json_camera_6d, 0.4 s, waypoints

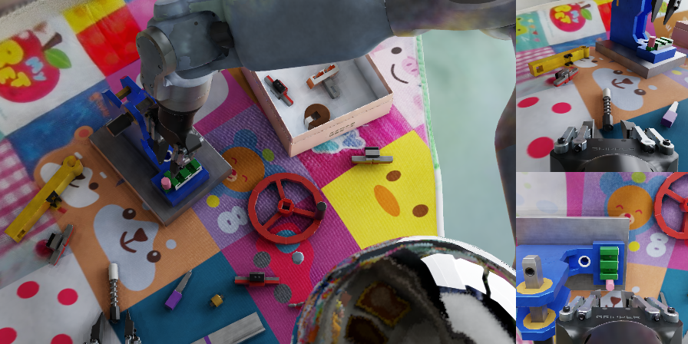R -138 -8 1084, -19 53 82, 67 69 -29, 29. L -223 225 1102, -10 -61 79, 99 -11 4, 38. Camera 1113, 0 -39 -92
{"right": {"position": [-0.138, -0.008, 1.084], "rotation": [0.721, -0.493, 0.487, 0.666, 0.688, -0.289], "gripper": 0.029}, "left": {"position": [-0.223, 0.225, 1.102], "rotation": [-0.065, -0.785, -0.617, 0.993, -0.112, 0.038], "gripper": 0.038}}

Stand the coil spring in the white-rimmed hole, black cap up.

{"right": {"position": [-0.138, -0.008, 1.084], "rotation": [0.721, -0.492, 0.488, 0.666, 0.688, -0.289], "gripper": 0.029}, "left": {"position": [-0.223, 0.226, 1.104], "rotation": [-0.066, -0.786, -0.614, 0.993, -0.112, 0.037], "gripper": 0.000}}
